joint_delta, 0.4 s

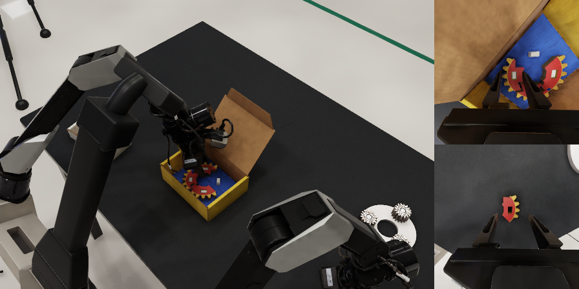R joints -33 100 -76 37 31 -74, 354 -430 52, 21 23 -95, 75 -67 0, 66. L joints -45 112 -84 16 14 16, 369 27 26, 26 -30 -92, -76 -65 0, 39. Camera -106 -516 964, 45 47 -76, 72 -69 0

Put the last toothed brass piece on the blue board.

R531524552407484531499 L486484467554508490515
